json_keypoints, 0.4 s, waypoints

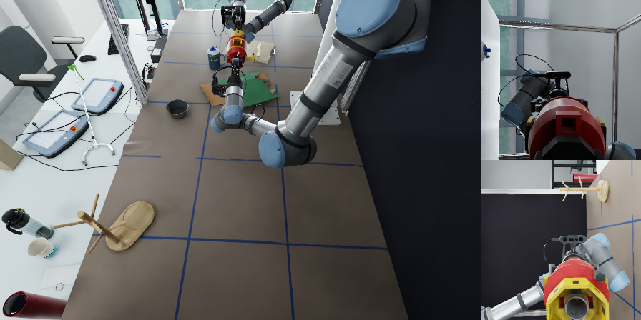R 442 -146 357, 0 99 -12, -3 -12 -99, 87. L 441 71 329, 0 -99 14, 1 14 99, 51. Camera 397 1103 1008, 1 -57 -82, -100 -3 1
{"right": {"points": [441.9, -265.0, 371.3, 443.4, -139.4, 410.2, 440.6, -152.3, 303.6]}, "left": {"points": [441.9, 189.6, 311.2, 441.9, 76.0, 363.7, 440.9, 65.8, 293.5]}}

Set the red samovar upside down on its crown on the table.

{"right": {"points": [526.5, -270.0, 355.2, 530.1, -153.0, 314.9, 508.0, -184.3, 267.8]}, "left": {"points": [459.0, 216.0, 295.9, 479.6, 99.4, 321.0, 479.0, 96.8, 290.3]}}
